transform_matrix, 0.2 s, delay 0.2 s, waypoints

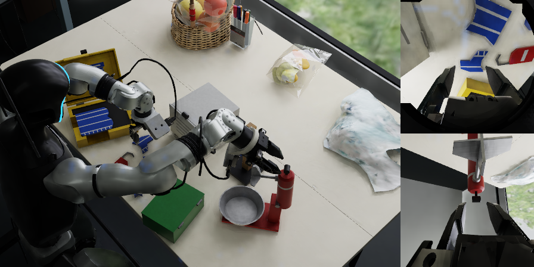R 402 -350 234, 48 -60 -64, 78 63 0, 39. L 309 54 31, 0 0 -100, -100 -3 0, 58. Camera -203 -794 1200, 42 49 -76, 77 -64 0
right matrix: -0.400 0.780 0.482 0.402 0.500 0.626 -0.598 -0.350 -0.768 0.002 -0.640 0.234; gripper: 0.039
left matrix: 0.027 -1.000 -0.004 0.309 -1.000 -0.027 0.001 0.054 -0.002 0.004 -1.000 0.031; gripper: 0.058

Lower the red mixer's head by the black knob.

right matrix: -0.398 0.780 0.484 0.402 0.501 0.626 -0.597 -0.350 -0.768 0.005 -0.640 0.235; gripper: 0.038
left matrix: 0.032 -0.999 -0.002 0.308 -0.999 -0.032 0.000 0.056 0.000 0.002 -1.000 0.014; gripper: 0.059
